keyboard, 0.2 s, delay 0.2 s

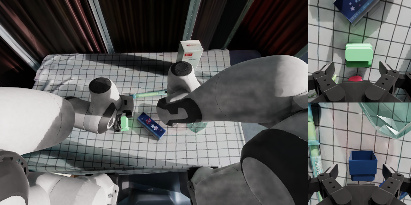R 96 774 322, 4 100 0, 7 0 -100, 84. L -180 784 259, -2 100 -2, 11 -2 -99, 85. Camera 868, -1 91 41, 100 1 0

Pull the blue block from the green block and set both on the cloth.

R> f2 L> f2 s1
